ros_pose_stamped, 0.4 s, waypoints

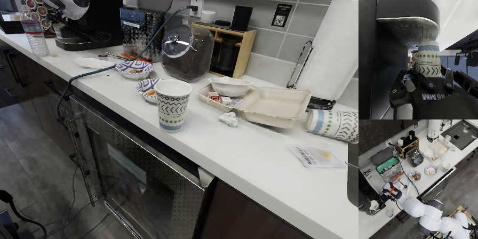R 628 424 121, 9 92 -39, -99 10 1, 76. Camera 200 -692 299, 67 49 -56, 64 -77 9
pose: {position: {x: 0.6282, y: 0.4235, z: 0.1209}, orientation: {x: -0.559, y: 0.620, z: 0.372, w: 0.407}}
gripper: {position: 0.0762}

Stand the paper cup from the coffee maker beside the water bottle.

pose: {position: {x: 0.5990, y: 0.2983, z: 0.1300}, orientation: {x: -0.515, y: 0.653, z: 0.346, w: 0.435}}
gripper: {position: 0.0763}
